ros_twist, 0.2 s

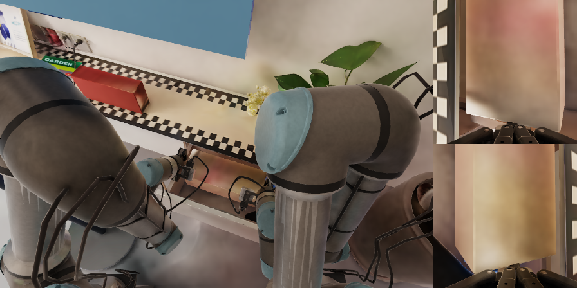R 354 -193 220, 56 -17 -81, 76 -28 58, 0. L 465 113 218, 52 -22 -83, -78 28 -56, 0. Camera 66 -3 1018, 52 -1 -85, 0 -100 1

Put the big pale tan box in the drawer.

right_twist: {linear: {x: 0.007, y: -0.010, z: -0.049}, angular: {x: -0.01, y: -0.01, z: 0.00}}
right_gripper: {position: 0.000}
left_twist: {linear: {x: 0.005, y: -0.008, z: -0.050}, angular: {x: 0.00, y: 0.00, z: 0.00}}
left_gripper: {position: 0.000}
